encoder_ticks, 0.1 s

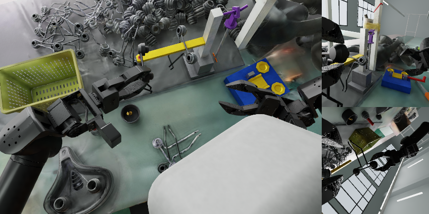R joints -47 -78 99 -91 24 -55 -50, 318 -205 247, 50 86 9, 51 -38 77, 58. L joints -20 53 -32 -113 -26 -29 -26, 423 16 312, 31 -90 -29, -22 23 -95, 41. Camera 152 58 894, 27 -9 -96, -30 -95 0
1511,1161,3175,1008,2319,1426,1484,58,1817,2651,1687,763,1749,1717,1749,41

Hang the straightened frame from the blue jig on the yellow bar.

1511,1161,3175,1008,2319,1426,1484,58,1831,2650,1695,808,1659,1700,1824,0
